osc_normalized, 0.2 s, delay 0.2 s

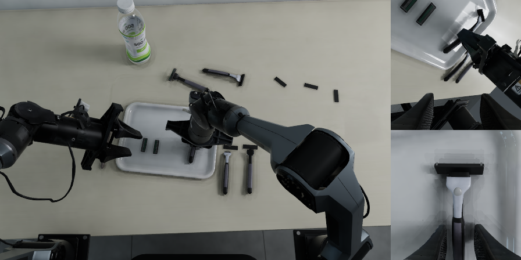R 281 -15 23, 3 12 -99, -25 -96 -13, 28. L 235 131 158, 5 -73 -68, 59 -53 61, 46. Camera -6 -13 863, 36 0 -93, -2 -100 -1

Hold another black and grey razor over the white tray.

[0.000, 0.002, -0.002, 0.000, 0.000, 0.000, 0.43, 0.000, 0.000, 0.000, 0.000, 0.000, 0.000, 0.10]
